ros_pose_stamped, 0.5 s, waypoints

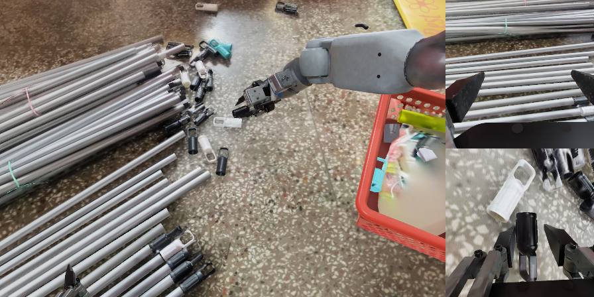R 596 -369 24, 50 32 -80, 86 -17 48, 38. L 422 209 232, 81 -12 -57, -14 -99 0, 101. Camera 198 28 707, 41 -33 -85, -64 -77 0
right_pose: {position: {x: 0.5957, y: -0.3691, z: 0.0238}, orientation: {x: 0.699, y: 0.642, z: 0.309, w: 0.056}}
right_gripper: {position: 0.0382}
left_pose: {position: {x: 0.4215, y: 0.2091, z: 0.2322}, orientation: {x: 0.883, y: -0.064, z: 0.463, w: 0.034}}
left_gripper: {position: 0.1014}

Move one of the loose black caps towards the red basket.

right_pose: {position: {x: 0.5934, y: -0.3689, z: 0.0208}, orientation: {x: 0.700, y: 0.643, z: 0.306, w: 0.054}}
right_gripper: {position: 0.0000}
